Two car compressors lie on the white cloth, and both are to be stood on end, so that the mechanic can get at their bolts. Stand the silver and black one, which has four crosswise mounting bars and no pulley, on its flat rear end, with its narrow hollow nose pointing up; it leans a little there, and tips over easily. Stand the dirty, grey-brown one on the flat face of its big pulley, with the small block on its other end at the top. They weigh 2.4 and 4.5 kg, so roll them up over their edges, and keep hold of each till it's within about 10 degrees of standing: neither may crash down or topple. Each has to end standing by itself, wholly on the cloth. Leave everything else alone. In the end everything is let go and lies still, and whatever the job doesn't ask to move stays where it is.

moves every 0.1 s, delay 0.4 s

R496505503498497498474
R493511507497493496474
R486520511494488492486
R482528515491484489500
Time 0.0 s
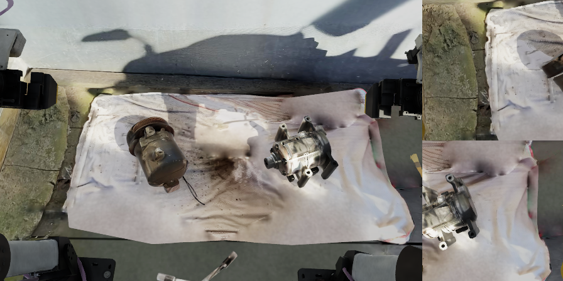C561 R587628338499589545600504495094 L410624348504587549600501491095

R479531516491481487500
R481531515491480485500
R480530513492480484500
R480529512493480483500
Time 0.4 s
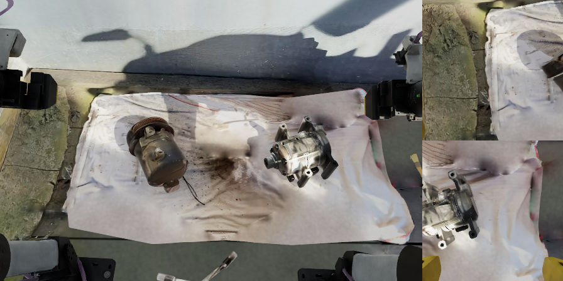C561 R584632340498591542600500503069 L410624348504587549600501491095

R479529510493479483500
R479529508493479483500
R479528506494479483500
R478528505494479483500
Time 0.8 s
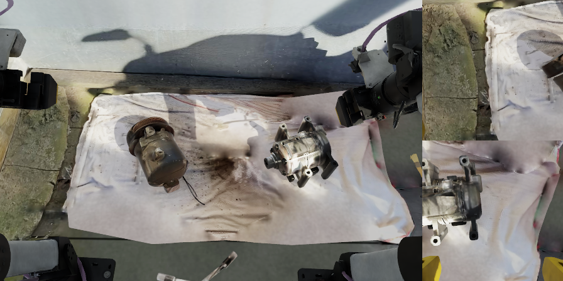C561 R575642345502595533596489526069 L410624348504587549600501491095

R478527503495479483500
R478526502495479482500
R478526500495479482500
R479525499495479482500
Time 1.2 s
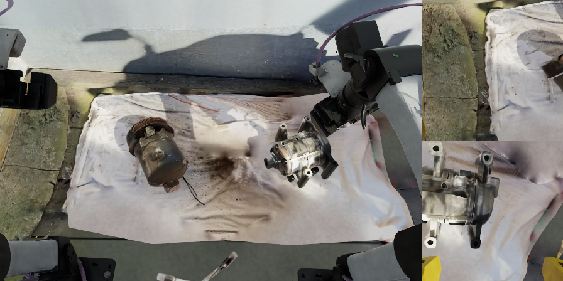C561 R567651348509596527585479548069 L410624348504587549600501491095

R479525497496479482500
R480525495496479481500
R480524493497479481500
R480523493497479481500
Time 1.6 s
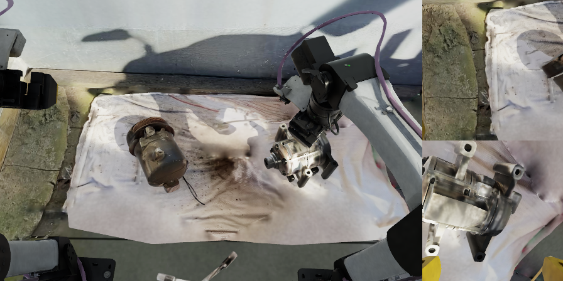C561 R557659349518595525567470568069 L410624348504587549600501491095

R482522492497479481500
R482521491498479480500
R483521489498479480500
R484520488499479480500
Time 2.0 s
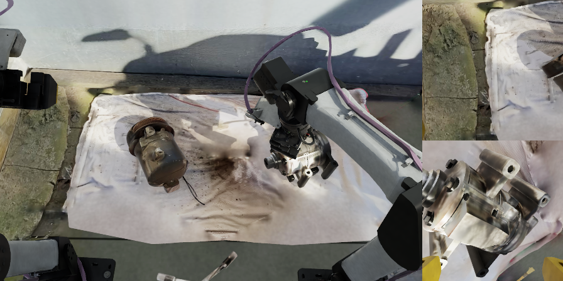C561 R548667347526593526545464582069 L410624348504587549600501491095

R485519488499479480500
R488517488500481481500
R493512491500485484500
R496509493500487486500
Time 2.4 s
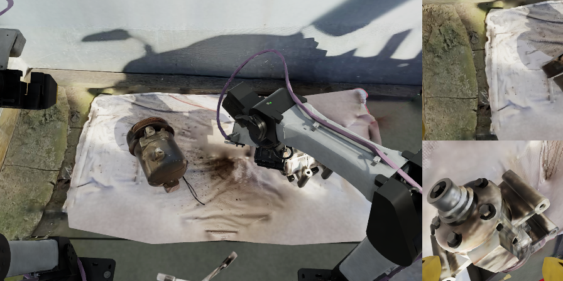C561 R539674344534589531519461590069 L410624348504587549600501491095

R498507494501489487500
R498507493500490487500
R499508492500491488500
R501506494500493489500
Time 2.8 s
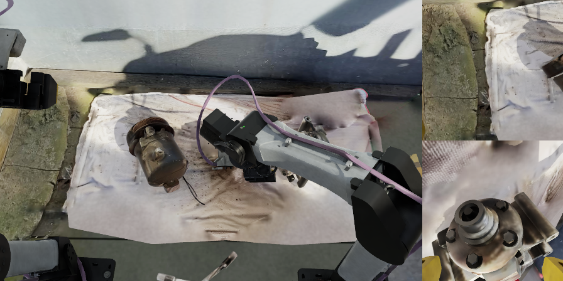C561 R533679341539584538496460592069 L410624348504587549600501491095

R503505494500493490500
R502505494500493490500
R502506493499493489500
R502505493499494490500
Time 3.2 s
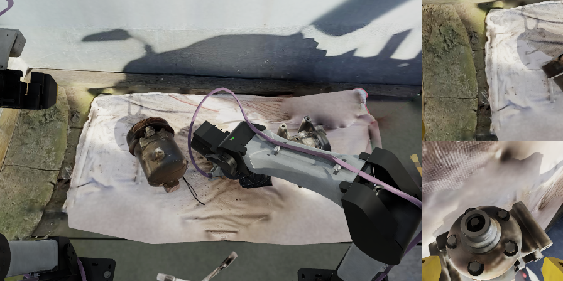C561 R530681339541581543484460590069 L410624348504587549600501491095

R504504495499495491500
R507502497500497492500
R508501498500498493500
R508501497499499493500
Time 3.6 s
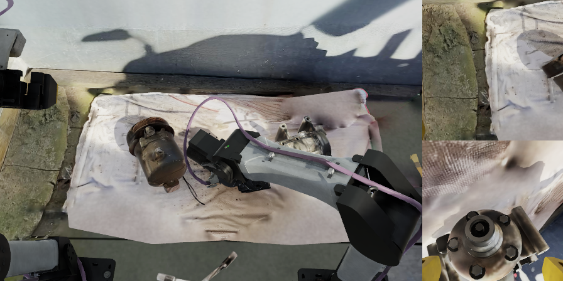C561 R528682338541579546477460589069 L410624348504587549600501491095

R507501497499499493500
R507501497499499494500
R506500497499499495500
R505499498499500497500
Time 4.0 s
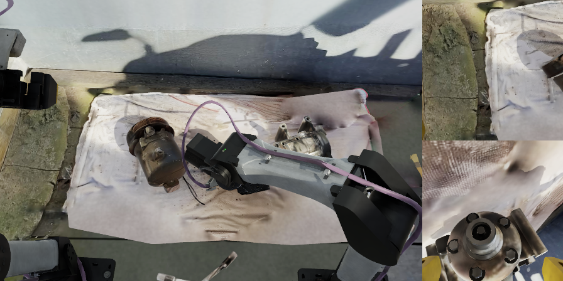C561 R527683338542578547474461588069 L410624348504587549600501491095

R503500498
hold
hold
hold
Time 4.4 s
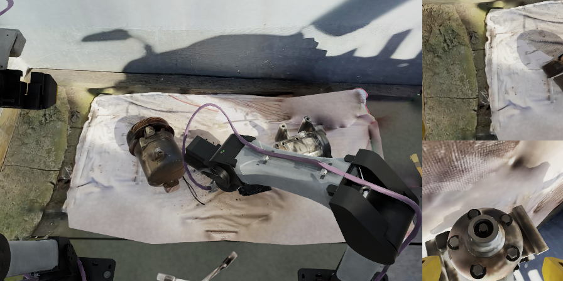C561 R529683338545576547472462588069 L410624348504587549600501491095

hold
R505509504500500501484
R510517507500500502484
R512521510500500503492
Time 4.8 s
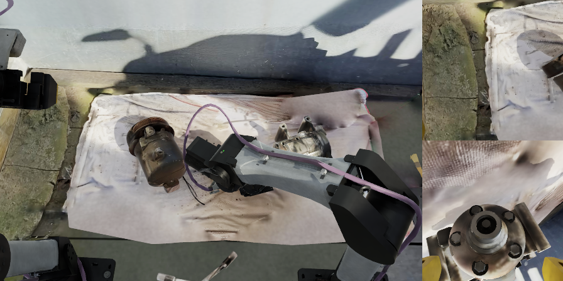C561 R529683337546576547471463588069 L410624348504587549600501491095

R507513511501500504500
R500508513502500505500
R497507513502499505500
R500508512502499505500
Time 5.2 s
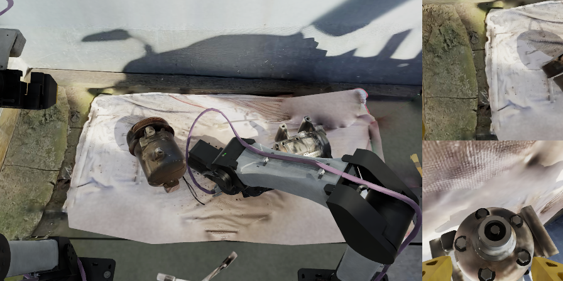C561 R532686337547576545470465589054 L410624348504587549600501491095

R502509511501500504500
R501509510501500504500
R498505509501500504500
R499507508501500503500
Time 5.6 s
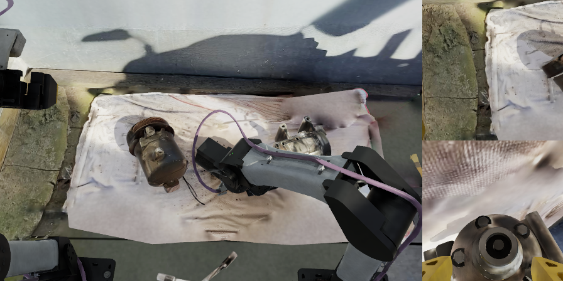C561 R534690339546576546470465589054 L410624348504587549600501491095

R500508507
R501508507
R500506506500501503460
R499503506501501503460
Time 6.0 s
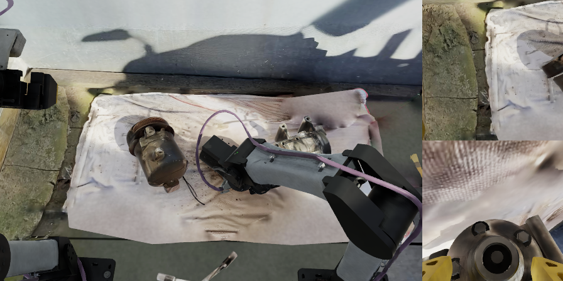C561 R535692341546576546470464588054 L410624348504587549600501491095

R498502504501500503466
R499503502500501503472
R499503503500501503472
R499503503500501503472
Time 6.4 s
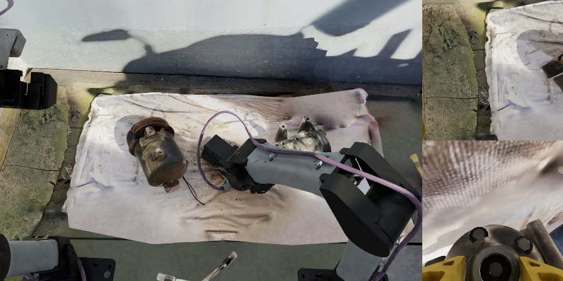C561 R536693342546576547470464588032 L410624348504587549600501491095

R499503503
R499503502
R500502502
R500502502
R500502502
R500502502
R500502502
R500502502
R500502502
R500502502
R500502502
R500502502
R500502502
R501499501499501504490 L504502501499503502473
R501495500498501506490 L508505502498506503473
R503491501497501509490 L513509503496512506486
R504487501497501512490 L518512504495516507500
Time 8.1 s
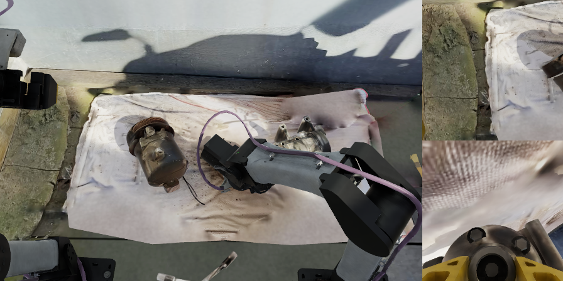C561 R536693342545576547470464588030 L410624348504587549600501491095

R506481503496501515490 L521516505493519510500
R508475503496502516490 L523519504492521511500
R512470503495503518490 L523520502492522512500
R516466502495503519490 L523520500492523513500
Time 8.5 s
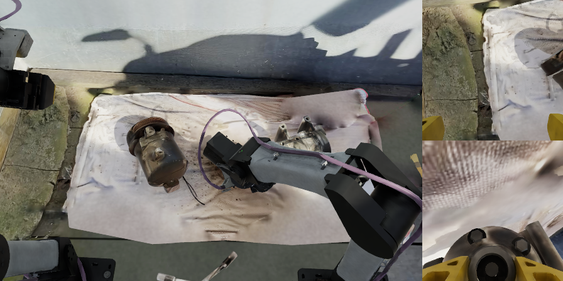C561 R536693342542579545470465589030 L413625349505588548599504484068

R518465503494503519490 L522519499493523513500
R520465503494503519490 L523519499493523513500
R521467505494505518490 L522519498493523513500
R522467507493507517490 L522519497493523514500
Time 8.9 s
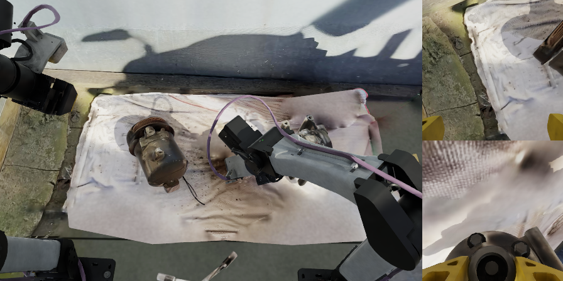C561 R537690344526588540477465591030 L422629350506591542592511462068

R523469508494509517490 L522519496494523514500
R524470508494509516490 L521519494494523514500
R525472508495510516490 L521519494494523514500
R526473508495511516490 L521518494495524514500
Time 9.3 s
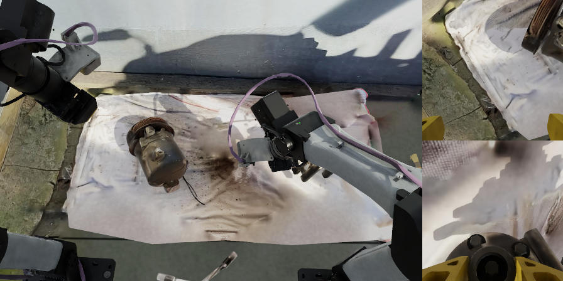C561 R541682346506594534487467593030 L431634350506593536578518440068

R527475507496512515490 L521518494495524514500
R527477506496512515490 L520518493495524514500
R528479503498512514490 L520518493496523514500
R529480501498512514490 L520519492496523514500
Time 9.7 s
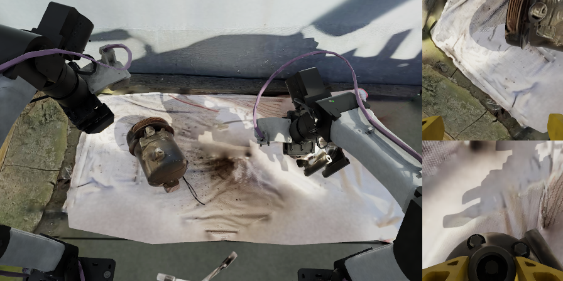C561 R546676350487595528503472596030 L440639349502595531558524422068

R530481499499513515490 L520518491496524514500
R532482497500513515490 L519518491496524514500
R532484494500512516490 L519518490497524514500
R530487492501510516490 L518518489497524515500
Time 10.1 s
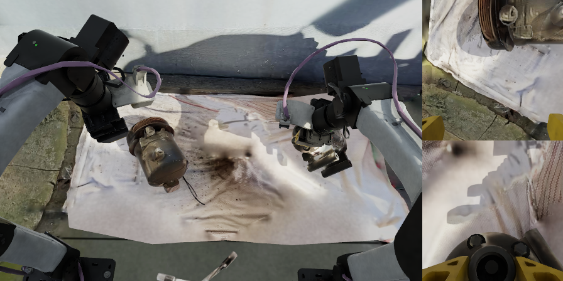C561 R553671353470591528518476595030 L448643346498596528534527410068

R528489489502507516490 L518518489497524515500
R526491488502504515490 L518518489497523515500
R522494487502500514490 L516519488498523515500
R519495488502498514490 L516520487498524515500
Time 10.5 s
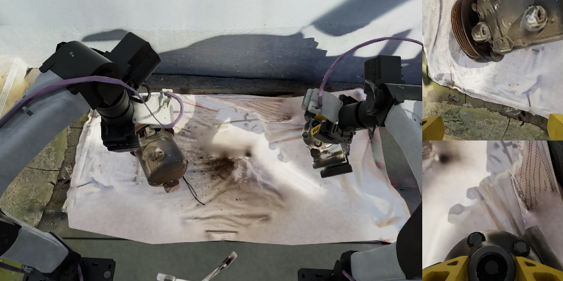C561 R562667354456583534534481592030 L456648343494596527507527404068

R514497490503496513490 L515520486498524515500
R509498491503494513490 L515519486498524516500
R505498492503493511490 L514520486499524516500
R503498493503493509490 L513520485499524516500
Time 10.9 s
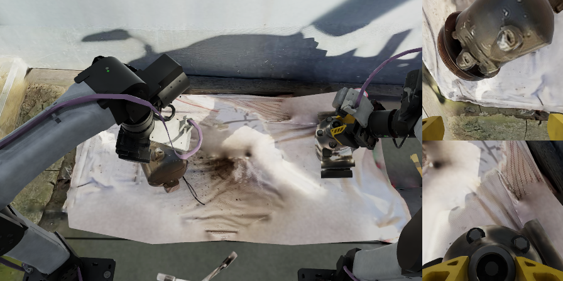C561 R573665352445573541546485588030 L463653339489595528480525405068

R502497494503493508490 L512521485499524516500
R501497495502493507490 L512521485499524516500
R499497495502494506490 L511523485500523516500
R498497496501494505490 L510525484500524516500
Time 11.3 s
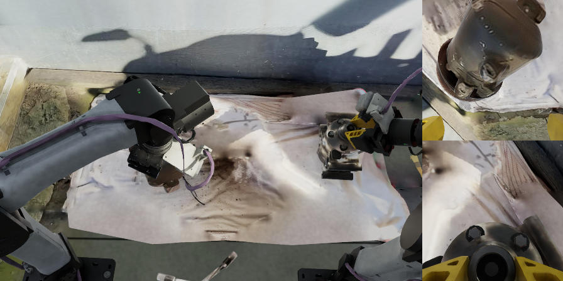C561 R579665350436564544549489587030 L470658334485594531454521414068

R495497496501495503490 L508527484501524517500
R495498498500496502490 L507529485501524516500
R494498498500497502490 L503521491501517513500
R495498498499497502490 L500520494501513511500
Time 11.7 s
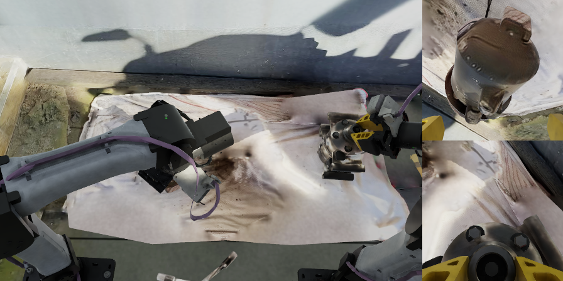C561 R582665349431558544547490588030 L476665328482592536432515428068

R495498498499497502490 L499519496501511510500
R494497498499497502490 L497522494501511510500
R495498498 L497520494500510509500
R495498498 L495517497500507508500
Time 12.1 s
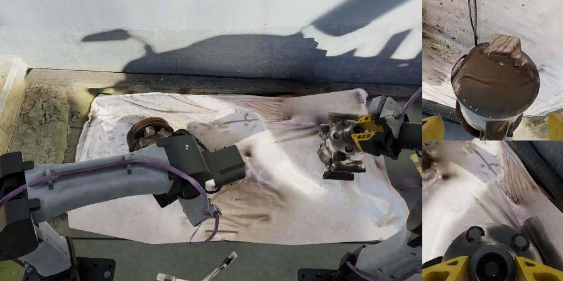C561 R582665349430557543546489588030 L479672323480589540417507444068

R495498499 L494513499500505506500
R496498499 L493513499500504506500
R496498499 L492513499500503506500
R496498499 L491512499500503506500
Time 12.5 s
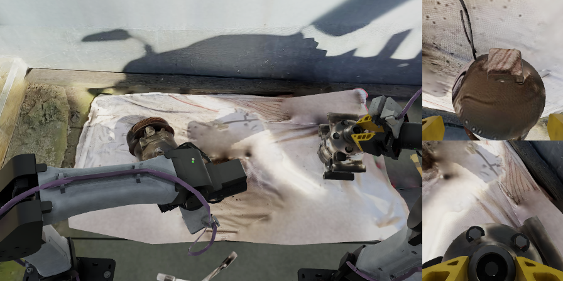C561 R582665349429556542544489589030 L480678322480588543412503452068

R496498499 L491512499500503506500
R497498499 L491511498500503507500
R497498498 L492507498500502506500
R497498498 L493505498500502506500
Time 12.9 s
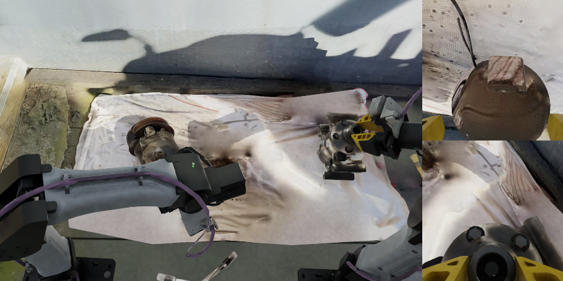C561 R582665349429556542544489589030 L480681322480588544411503455068

R498498498 L492504498499502506500
R498498498 L492504498499501506500
R498498498 L491504497499501506500
R498498499 L491504497499501506500
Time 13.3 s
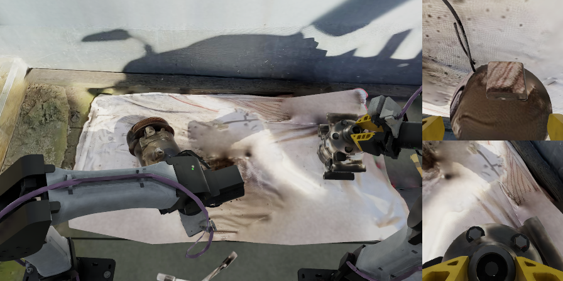C561 R581665349429557541543489589030 L480683322481587545410503456068

R498498499 L491504497499501506500
R498498499 L493502498499501505500
R498498499 L495501498500501503500
R498498499 L497500499
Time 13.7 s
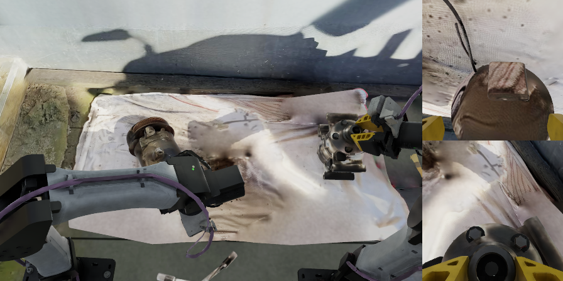C561 R581665349429557541543489590030 L480683322480587545410502456068

R498498499
R498498499
R498498499
R498498499
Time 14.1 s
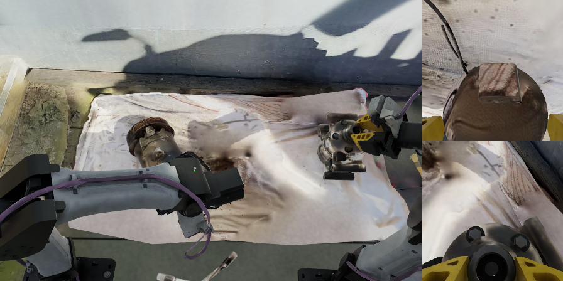C561 R581665349429557541543489590030 L478684322477586545410498457068

R497499501498500499490 L498509504
R496500504497500497490 L496519507
R497500503498500498540 L495525511
R499500502498501499540 L498525516
R503501502500501498540 L501522517501499497490
R512503508505502493518 L503520515501499497490
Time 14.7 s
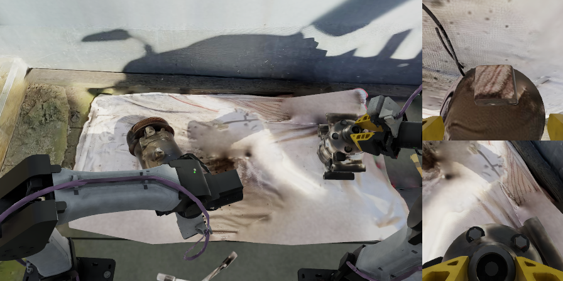C561 R581665349429557541543489590030 L477686321476586545409496458068

R517496512506504490513 L504515512501500497494
R519488514506506489505 L504511510501500497500
R521474515503510487500 L504507508
R522462515500514484500 L504505506
